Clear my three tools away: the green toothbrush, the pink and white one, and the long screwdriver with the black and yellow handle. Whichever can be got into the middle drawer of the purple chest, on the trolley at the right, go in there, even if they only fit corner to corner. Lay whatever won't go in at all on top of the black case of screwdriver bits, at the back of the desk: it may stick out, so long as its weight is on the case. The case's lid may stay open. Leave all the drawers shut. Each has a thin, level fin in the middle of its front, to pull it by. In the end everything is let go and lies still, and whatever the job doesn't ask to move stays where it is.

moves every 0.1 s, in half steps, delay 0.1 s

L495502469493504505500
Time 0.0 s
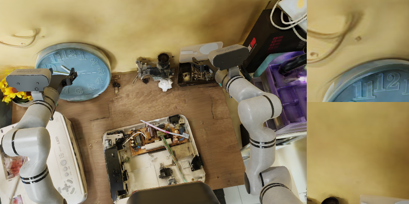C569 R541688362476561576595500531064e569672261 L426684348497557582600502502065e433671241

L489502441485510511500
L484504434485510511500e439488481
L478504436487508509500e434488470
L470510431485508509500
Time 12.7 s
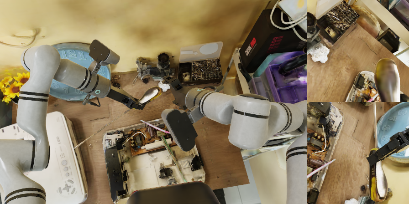C569 R511669323466580549454440566064e581633292 L489686319563578496555452431025e431638273

L504496504
L504496502
L504496502
L504496502
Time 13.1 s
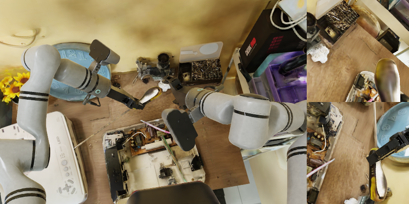C569 R511669323466580549454440566064e581633292 L489686319563578496555452431025e431638273

L502496502
L502496502
L502496502
L502496502
L502496502
L502496502
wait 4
R476520496
R454540494500498500500
R463528493
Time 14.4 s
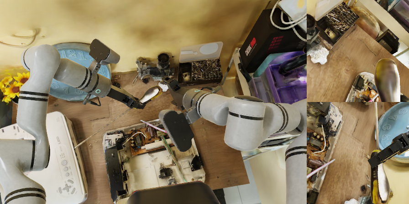C569 R507673323466580549453441566064e578634292 L489685319563577496554452431025e431638273

R468526497
R464532501
R466528495
R474524502
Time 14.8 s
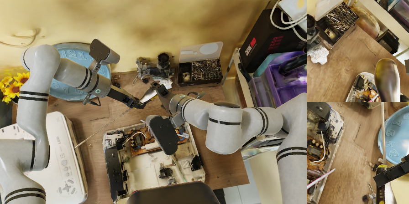C569 R500679323466580549453440565064e573638292 L489685319563577496554452431025e431638273

R479524508
R483522507
R492516503
R494514503
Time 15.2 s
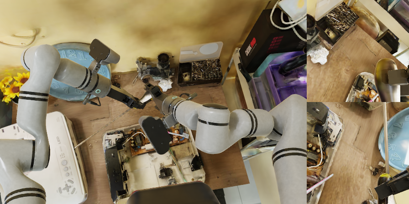C569 R497683324465580549453440565064e572640291 L489685319563577496554452431025e431638273

R495514508
R495514508
R495514506
R495514506
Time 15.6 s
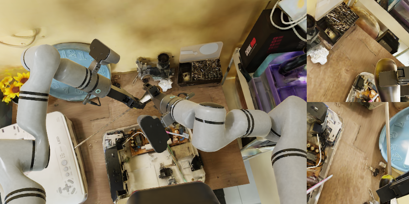C569 R496685325465580549453440565064e572641291 L489685319563577496554452431025e431638273

R495512506
R498508504500498500460
R500504500500498500460
R502502500498500500460
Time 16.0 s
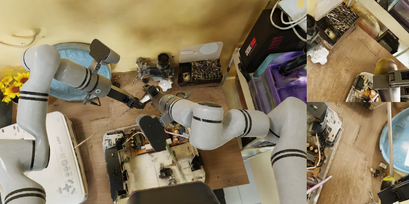C569 R495685326464579549453439564035e572642291 L489685319563577496554452431025e431638273

R506506497498502498466
R506506497498500498466
R506506497498500496466
R504506496
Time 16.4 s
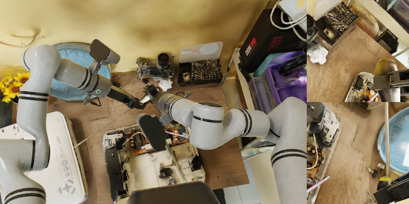C569 R495685327464580549453439564035e572642291 L490685319564577496554452431025e431638273

R505508494
R505508494
R505508494
R505508494
R505508494
R505508494
R505508494
R505508494 L500502500500500500520
R505508494 L500502500500500500520
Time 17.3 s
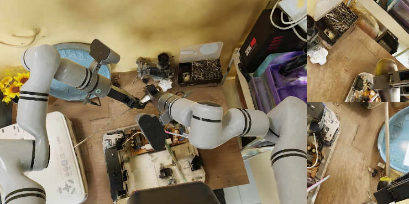C569 R496686326465580549453440565035e571642291 L489685319563577497554452431033e431638273

R505506494 L500500500500500500517
L501500494
L503500494
L503500494
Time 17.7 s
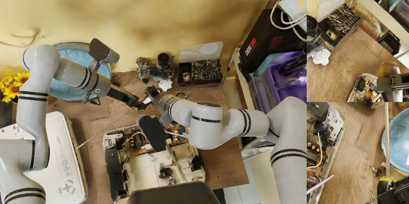C569 R496686326466581548452441565035e571642291 L488685320563577497555453431043e430636273

L503500494
L482478494
L464454495
L470458497
R522510518 L470472493
R545522536 L463478487500500500500
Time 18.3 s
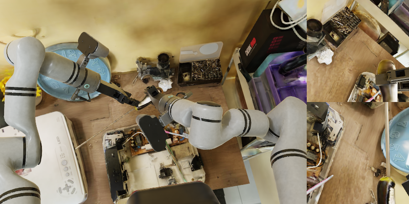C569 R498687328465580548452441564035e575643289 L481677320563578498555453431043e426634273

R558526543 L457478488502496500500
R557526541498504500490 L449490483502494500500
R556526543 L442500479504492502500
R554524543498504500490 L440506477504492502500
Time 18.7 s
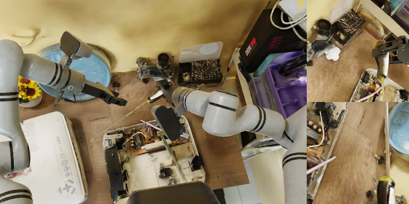C569 R509693336466581548452441565035e585644286 L470675318562579505560457432043e419635269

R555524541 L440508477504492500500
R557524541498502500490 L440508477504490502500
R557526541 L440508477504490502500
R555524541498504500490 L440508477504492502500e450508453
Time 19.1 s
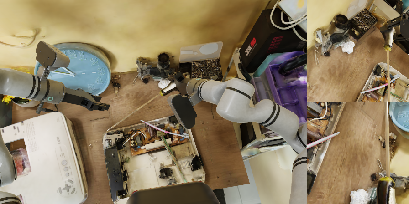C569 R519697344467581547452442566035e591644282 L459676316560579512565461435043e411639262

R555524541 L438508476504492502500e450504451
R555522541498504500490 L440506479504490502500
R555524541 L442508479504490500500
R553524541 L440508479506490501500
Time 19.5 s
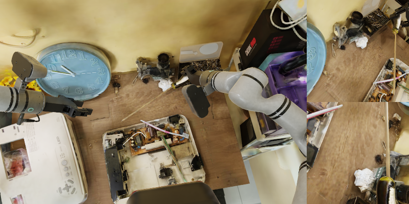C569 R529702352468582547452443567035e595644280 L446677313557580520570465438043e403640253

R553524541498504500490 L440508479506490503500
R553522541 L467504485
R551520541 L495502490e487492485
R547518538498502500490 L507502493e489490491
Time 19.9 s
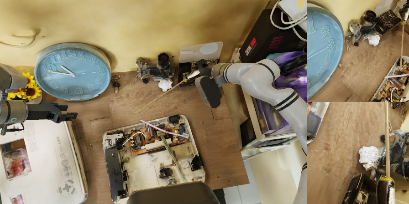C569 R540708360468583546453444568035e596643279 L438678311555580526574468440043e399641247

R530512525 L503502494
R520506522 L503502494
R520506522 L505502494
R520508520 L505502492
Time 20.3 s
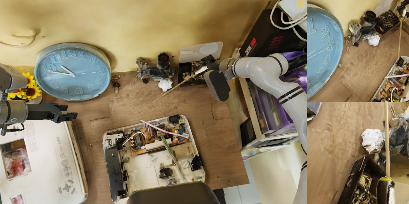C569 R547711365470584546452445569035e596643280 L438678311555580526574469441043e398640246

R513506517 L505502492
R509504513 L505502494
R507502511 L507502495
R505502510 L507502495
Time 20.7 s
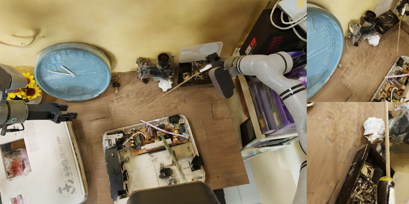C569 R551712368469584546453445569035e595643281 L438678311555580526574468441043e398640246

R505502510 L505500494e494492495
R505502510 L505500494e494492495
R505500510 L503502494
R499498506 L505504492
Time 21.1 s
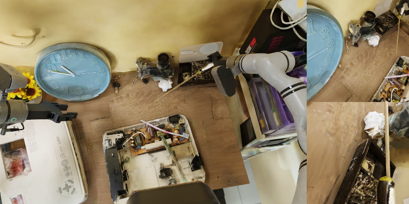C569 R553713369469584546453445569035e594643281 L438678311555580526574469440043e397639246

R496498504 L505502492
R496498502 L507502493
R496498502 L507502493
R496498502 L505502492
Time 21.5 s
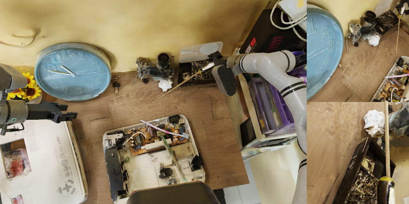C569 R553713370469583546453445569035e594642282 L438678311554580526574469440043e397640246

R496498502 L505502492
R496498502 L507502493
R498498502 L507502495
L505502494
L505502494
L507502493
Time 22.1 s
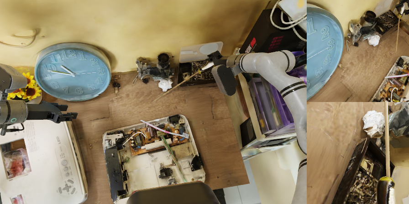C569 R552713370469583546453445569035e594642282 L438678311555580526574468441043e397640246

L507502493
L505502494
L505502494
L507502495
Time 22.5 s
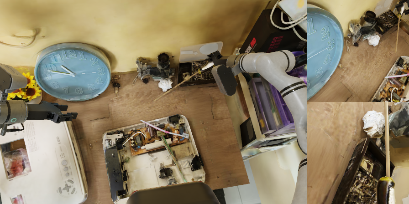C569 R552713370469583546453445569035e594642282 L438678311555580526574469441043e397640246

L507502493
L507502493
L505502494
L505502494
L507502495
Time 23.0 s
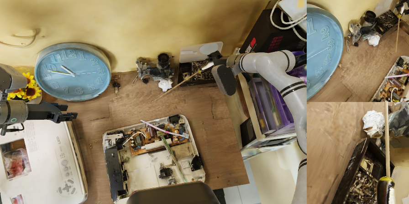C569 R552713370469583546453445569035e594642282 L438678311555580526574469441043e397640246

L507502493
L507502493
L505502494
L505502494
L507502495
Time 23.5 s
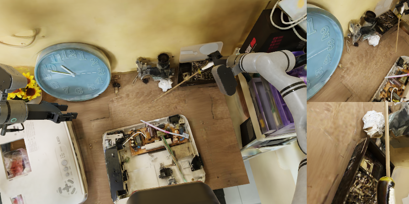C569 R552713370469583546453445569035e594642282 L438678311555580526574469441043e397640246

L507502493
L507502493
L505502494
L505502494
R497518508500502500490 L507502495
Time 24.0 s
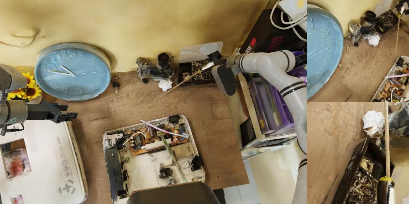C569 R552713370469583546453445569035e593643282 L438678311555580526574469441043e397640245

R495532514 L507502495
R491532509 L507502495
R491526507 L507502493
R493522505 L507502493
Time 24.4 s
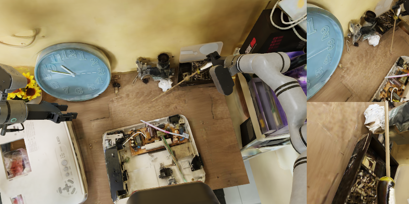C569 R552718372470583546453445569035e590644283 L438678311555580526574468441043e397640246

R494520503 L505502494
R494516503 L503502494
R496514504 L503502494
R496508504 L503502494
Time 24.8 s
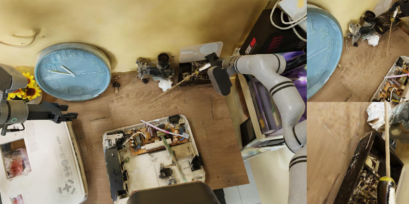C569 R551722374470583546454445569035e587645284 L438678311555580526574468440043e397640246

R496510500 L503502494
R496512500 L503502494
R498514498 L502502496
R498506498500502500515
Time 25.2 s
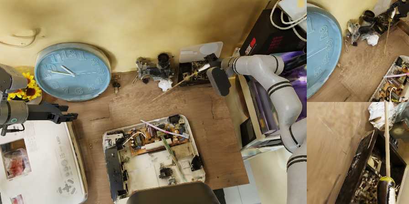C569 R551724374470583546454445569035e586646284 L438678310555580525573468440043e397640245

R498502500500500500515
R502504498500500500513
R500502498
R500502496
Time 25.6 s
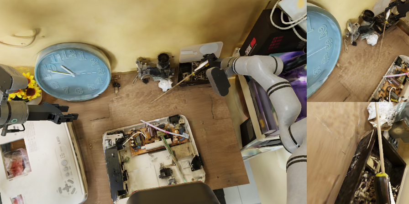C569 R550723374469583547455444569049e585646284 L439678310555580525573468440043e398640245

R502506496
R504506496
R504504496
R502504496
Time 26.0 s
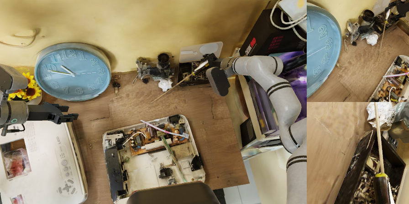C569 R551724374469583547455444569049e586646284 L439678310555580525573468440043e398640245

R500504496
R502504496
R502504496
R504504496
R504504496
R502504496
R502504496
R504504496
R504504496
R504504496
R504504496
R504504496
R504504496
R504504496
R502504496
R502504498
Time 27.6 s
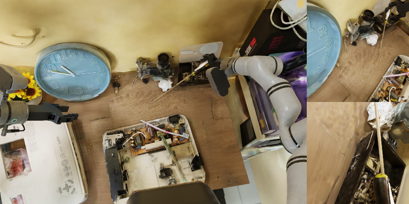C569 R551724374469583547455444569049e586646284 L439678310555580525573468440043e398640245

hold
hold
hold
hold
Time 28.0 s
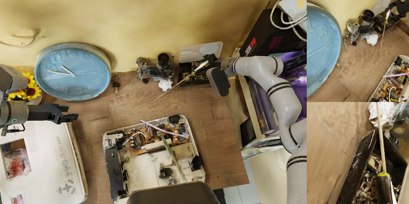C569 R551724374470583547455444570049e587645284 L439678310555580525573468440043e398640245

R505462488500498500500
R512426477
R524432476499484488500
R525458472494470479500
R510472479493472483500
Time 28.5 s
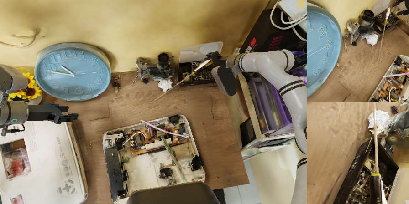C569 R553713368470586541443449565049e592641283 L439678310555580525573468440043e398640245

R503480486495478488500
R503490484495476488500
R503490484495474486500
R503492484493474483500
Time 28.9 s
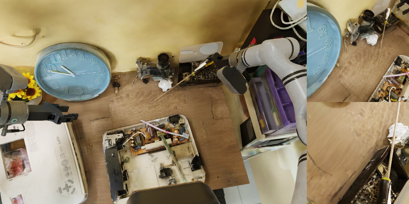C569 R554710364472590532427458554049e590635287 L439678310555580525573468440043e398640245

R501492484493470483500
R499490484493468483500
R500492482493470483500
R498494480493468483500
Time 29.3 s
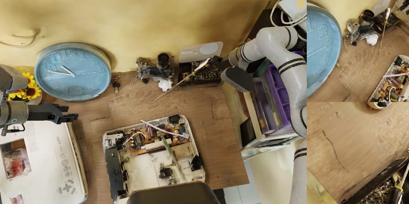C569 R555709360478595521410472535049e583630292 L439678310555580525573468440043e398640245

R500494480494468481500
R502494480492468481500
R502494480491466483500
R502494478493468483500
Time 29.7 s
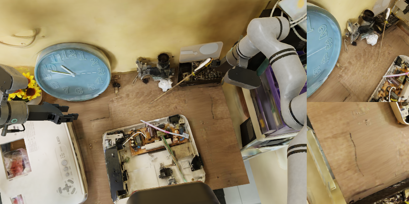C569 R556708356486598512402484515049e577626294 L439678310555580525573468440043e398640245

R502494478493468483500
R506494476491466483500
R506492476491468485500
R506492476491468485500
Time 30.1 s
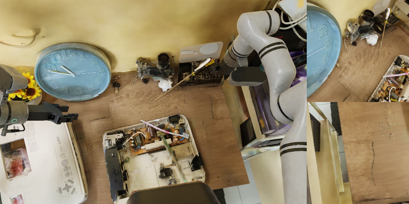C569 R557707351495600504400496491049e570623296 L439678310555580525573468440043e398640245

R508494477491468483500
R508494477491468485500
R510494475491466485500
R514494475491466485500
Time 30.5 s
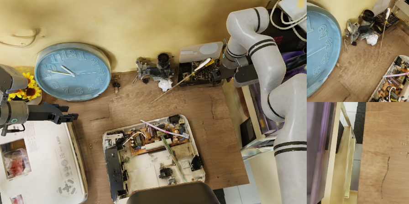C569 R559706346507600498406506467049e566622297 L439678310555580525573468440043e398640245

R512494473491466485500
R514494473491468485505
R518494474489466487505
R523494472489468485505
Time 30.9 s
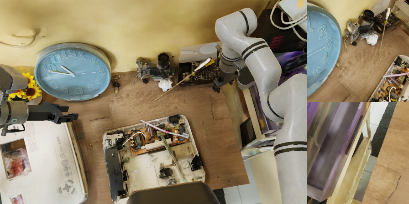C569 R562705341517598494418511443053e567623297 L439678310555580525573468440043e398640245

R521492472491468485500
R523492472489466487500
R527492472489468487500
R522494474491468487500
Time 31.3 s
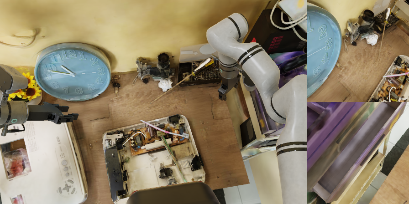C569 R566703334529595493439513422055e570623296 L439678310555580525573468440043e398640245

R523494472491466487500
R523492472489466485500
R525492472489468485500e512510497
R520492474491468487505
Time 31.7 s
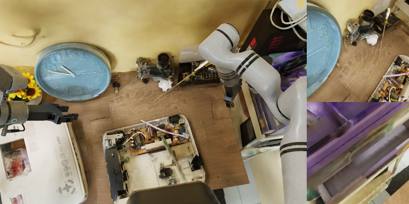C569 R569702329539592495459512410055e573624296 L439678310555580525573468440043e398640245

R521494472489466487505
R522492474489466485505
R522492474491468485500
R520494476491470487500
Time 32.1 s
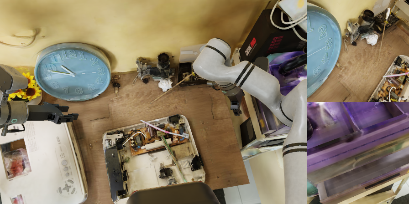C569 R573701323549587499487507401061e576625295 L439678310555580525573468440043e398640245

R518494480493474489500
R516494483495480492500e510482501
R511496491496490496500e506476503
R506494497498492498500
